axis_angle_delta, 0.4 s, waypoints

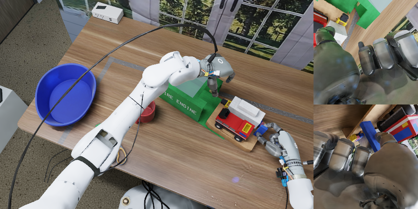R 604 -222 72, 30 76 -58, -94 35 -3, 8, tips -50 -153 229, -49 -168 230, -23 -142 136, -2 -144 133, 17 -151 126. L 677 -26 174, 7 0 -100, 95 -31 7, 59, tips -85 129 221, -86 202 222, -45 148 126, -24 150 123, -4 157 116. Camera 111 14 1034, 43 16 -89, 35 -94 0

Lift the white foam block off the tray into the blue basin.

right position: -0.1 0.7 0.1; rotation: 0.41 -0.06 0.91 0.7; gripper: 0.0; thumb: 0.0 0.0 0.0
left position: -0.3 -5.2 -0.3; rotation: -0.93 0.37 0.02 5.2; gripper: 4.6; thumb: 0.2 0.4 0.0; index: 0.2 -0.5 0.0
